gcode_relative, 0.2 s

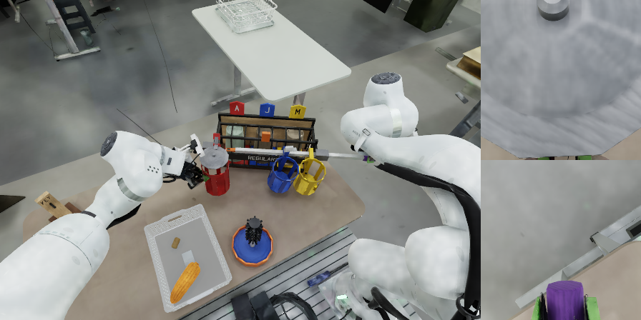R 329 -629 181, -14 -22 -97, -85 52 0, 24. L 519 -63 185, -3 -62 -79, -100 4 0, 17. Camera 21 49 943, 53 -27 -80, -45 -89 0

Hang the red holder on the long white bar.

T1 G91 G1 X0.0 Y0.0 Z0.0 A0.0 B0.0 C0.0 S0.5
T2 G91 G1 X2.2 Y-1.1 Z-1.2 A0.0 B0.0 C0.0 S0.1
